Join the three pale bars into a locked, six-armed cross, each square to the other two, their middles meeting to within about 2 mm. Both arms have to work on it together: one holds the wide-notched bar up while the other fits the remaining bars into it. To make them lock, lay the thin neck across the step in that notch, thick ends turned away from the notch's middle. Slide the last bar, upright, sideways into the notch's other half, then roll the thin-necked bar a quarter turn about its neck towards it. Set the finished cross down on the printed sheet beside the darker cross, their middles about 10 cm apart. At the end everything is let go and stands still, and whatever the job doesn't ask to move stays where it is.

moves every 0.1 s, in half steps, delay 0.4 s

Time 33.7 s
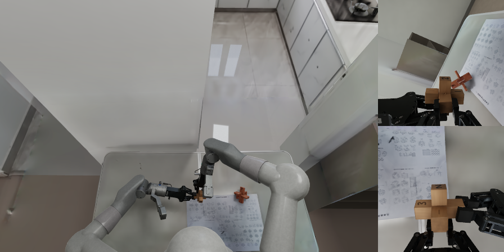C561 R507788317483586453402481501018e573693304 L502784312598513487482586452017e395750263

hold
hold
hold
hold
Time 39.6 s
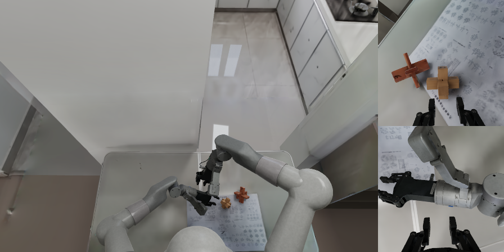C561 R508773324469590470405469505027e585683297 L531818313585550485455555429032e418759276

hold
hold
hold
hold
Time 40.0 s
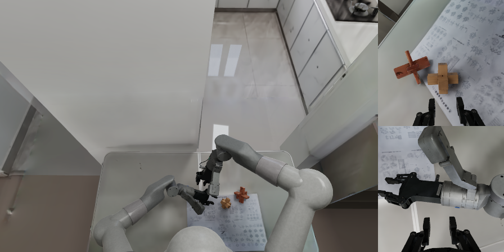C561 R508773324469590470405469505027e585683297 L529817314585551485455555429032e416758276

hold
hold
hold
hold
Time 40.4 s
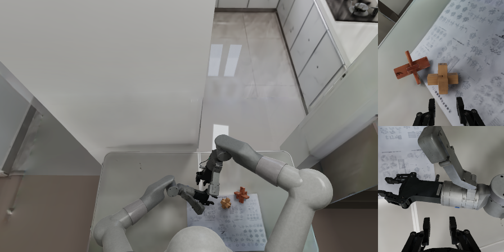C561 R508773324469590470405469505027e585683297 L529817314585551485455555429032e416758276

hold
hold
hold
hold
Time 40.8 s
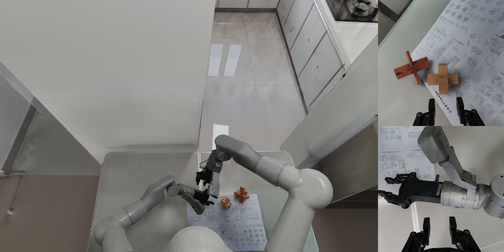C561 R508773324469590470405469505027e585683297 L529817314585551485455555429032e416758276

done
